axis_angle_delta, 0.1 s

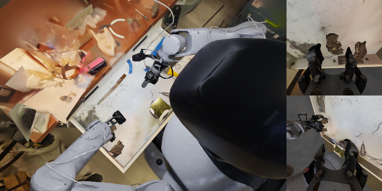R 312 -56 184, 0 71 -71, 0 -71 -71, 67. L 301 258 38, 1 0 -100, -99 10 -1, 73. Camera 177 117 1073, 12 -13 -98, -74 -68 0

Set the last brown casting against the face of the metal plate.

right position: 0.0 0.0 0.0; gripper: 6.8
left position: -0.1 0.0 -0.7; rotation: -0.55 0.83 0.09 0.1; gripper: 7.4
